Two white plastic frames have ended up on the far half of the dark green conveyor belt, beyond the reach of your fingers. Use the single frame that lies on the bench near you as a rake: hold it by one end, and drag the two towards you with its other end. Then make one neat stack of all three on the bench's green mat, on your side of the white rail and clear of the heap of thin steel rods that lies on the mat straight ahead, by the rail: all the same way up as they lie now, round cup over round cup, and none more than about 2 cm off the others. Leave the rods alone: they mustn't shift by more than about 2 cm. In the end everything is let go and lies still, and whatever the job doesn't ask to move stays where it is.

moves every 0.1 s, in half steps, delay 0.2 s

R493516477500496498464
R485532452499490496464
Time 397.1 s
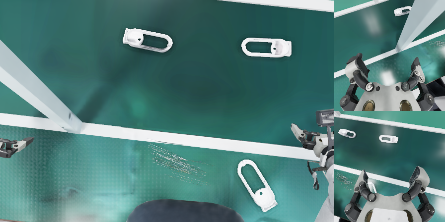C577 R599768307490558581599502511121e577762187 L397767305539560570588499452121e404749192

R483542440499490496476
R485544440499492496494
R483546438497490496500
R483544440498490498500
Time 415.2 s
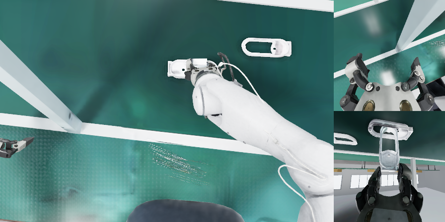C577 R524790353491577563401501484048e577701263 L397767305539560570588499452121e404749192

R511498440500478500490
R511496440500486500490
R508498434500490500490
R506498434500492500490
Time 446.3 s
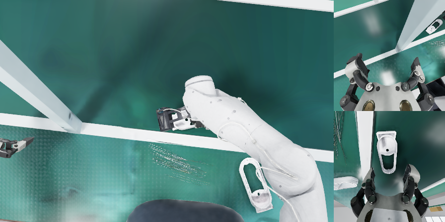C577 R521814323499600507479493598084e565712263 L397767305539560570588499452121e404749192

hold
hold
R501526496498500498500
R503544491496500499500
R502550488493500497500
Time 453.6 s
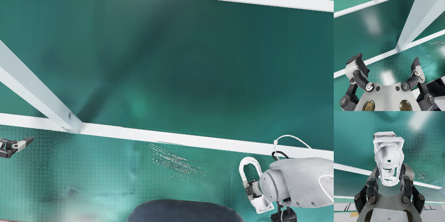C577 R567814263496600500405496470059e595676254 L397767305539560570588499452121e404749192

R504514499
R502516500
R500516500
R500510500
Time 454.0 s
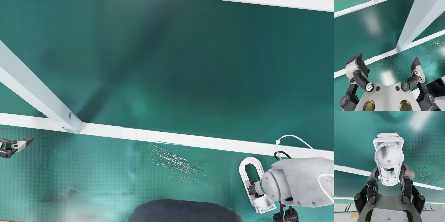C577 R569816263496600500405496470059e595677254 L397767305539560570588499452121e404749192

R498504500
hold
hold
hold
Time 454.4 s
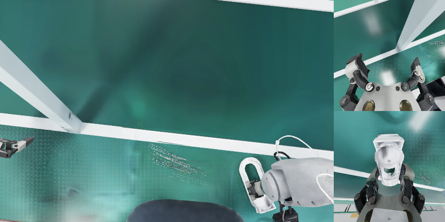C577 R569817263496600500405496470059e595679254 L397767305539560570588499452121e404749192

R498500502500498500527
R498500502500498500527
R500500500500500500521
R500500498500500500505
hold
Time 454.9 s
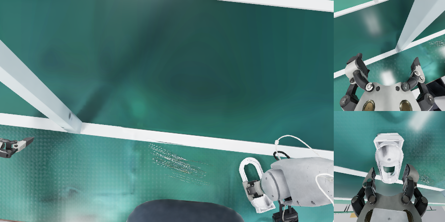C577 R569817263496600500405496470084e595678254 L397767305539560570588499452121e404749192

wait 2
R500456500
R500410500
R503386508
R503382510
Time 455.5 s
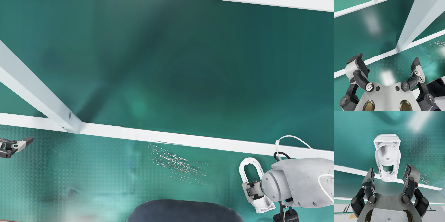C577 R568812262496600499405495469084e595674253 L397767305539560570588499452121e404749192

R501428508
R501474508
hold
hold
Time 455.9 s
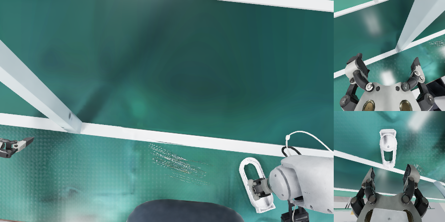C577 R569795263496600500405496469084e596659245 L397767305539560570588499452121e404749192

hold
hold
hold
hold
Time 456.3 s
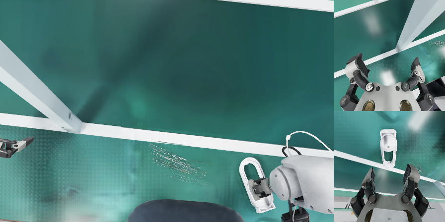C577 R569795263496600500405496469084e596659245 L397767305539560570588499452121e404749192

hold
hold
hold
hold
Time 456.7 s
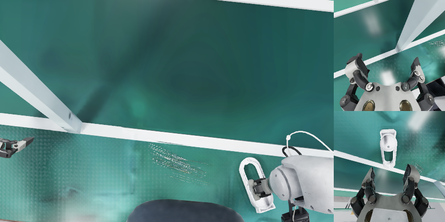C577 R569795263496600500405496470084e596659245 L397767305539560570588499452121e404749192

hold
hold
hold
hold
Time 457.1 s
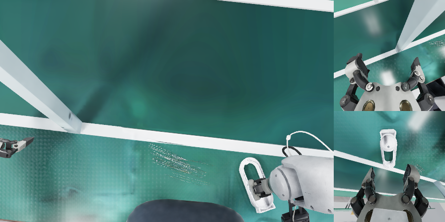C577 R569795263496600500405496470084e596659245 L397767305539560570588499452121e404749192

done
